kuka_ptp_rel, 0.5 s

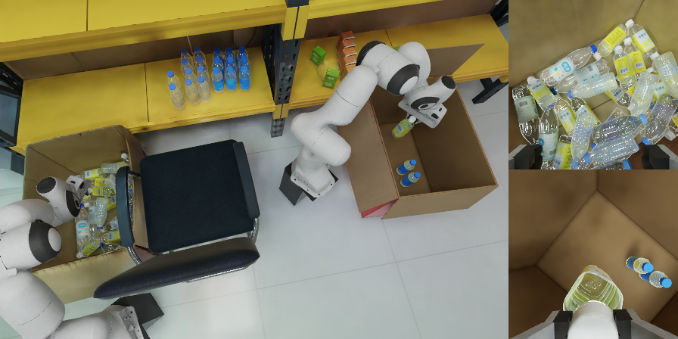R joints -82 35 -23 -115 20 144 7, -152 -1106 447, -1 4 -100, -99 -17 0, 30. L joints -29 36 12 -124 -9 161 1, 538 391 397, 5 5 -100, 54 -84 -2, 73. Camera -223 -28 1734, 26 -22 -94, -63 -77 0

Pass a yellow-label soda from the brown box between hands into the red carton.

R: PTP_REL {A1 -4.04, A2 8.67, A3 1.34, A4 7.61, A5 3.57, A6 0.89, A7 1.83}
R: GRIP(0.0)
L: PTP_REL {A1 -0.72, A2 5.35, A3 1.94, A4 1.22, A5 -0.50, A6 0.56, A7 -5.87}
L: GRIP(73.8)
